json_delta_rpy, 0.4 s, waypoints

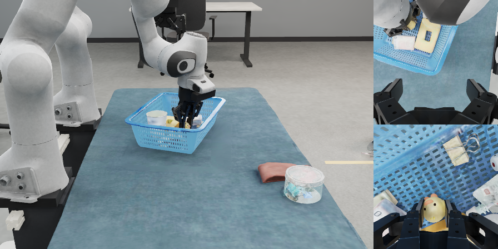R 395 138 30, -10 10 -99, -73 -69 0, 26. L 322 246 303, -5 -1 -100, -100 1 5, 85. Camera 373 -1246 589, 2 93 -37, 100 -2 0

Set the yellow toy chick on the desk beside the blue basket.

{"right": {"position": {"x": 0.4, "y": -0.1, "z": 26.3}, "grip": 0.00}}
